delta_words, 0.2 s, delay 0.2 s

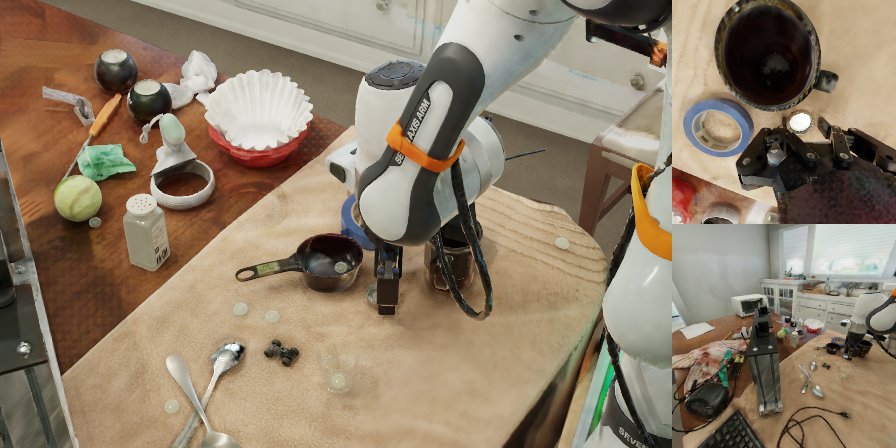R 64 1068 1008, 0 100 -1, -5 -1 -100, 60. Camera 1084, 0 68 73, 100 0 0

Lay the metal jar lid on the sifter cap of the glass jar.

R left 5 down 4 away 2 cw 1 close 1
